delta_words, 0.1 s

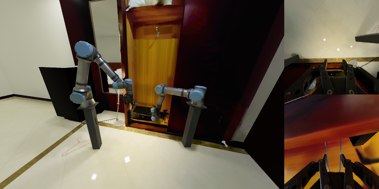R 433 803 1320, 84 -8 54, -4 98 21, 53. L -131 497 894, 0 100 2, -96 0 26, 57. Camera 1154, 0 35 94, 100 -1 0

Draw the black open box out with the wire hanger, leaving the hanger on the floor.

R right 1 down 15 near 1 tipleft 1 close 40 L right 0 tipaway 0 close 1
